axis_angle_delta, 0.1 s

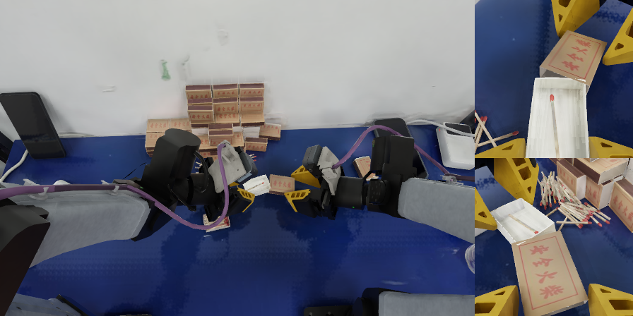R 251 -134 55, 34 82 -47, 90 -42 -9, 39. L 250 -38 53, 20 -82 -54, -95 -30 11, 32. Camera 30 -2 604, 46 -4 -89, -4 -100 2

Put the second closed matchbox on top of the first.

right position: 0.7 -0.1 0.8; rotation: -0.90 -0.35 0.26 4.2; gripper: 3.3
left position: -0.4 0.0 0.7; rotation: 0.93 -0.28 -0.23 4.3; gripper: 2.5
